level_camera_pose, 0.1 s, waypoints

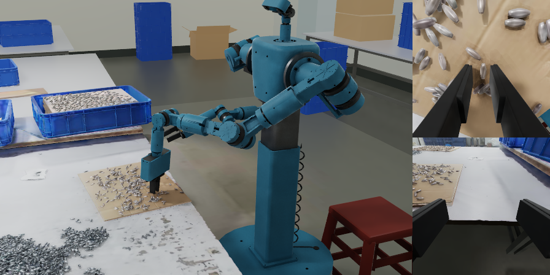R -190 784 2163, -88 36 -32, -35 -2 94, 72. L -208 840 1699, -9 99 6, 50 0 86, 18. Camera 861, 0 34 94, 100 0 0
R452696791412536468465498594072 L448710675491599506550500586018

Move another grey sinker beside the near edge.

L448712675491599505550500586016
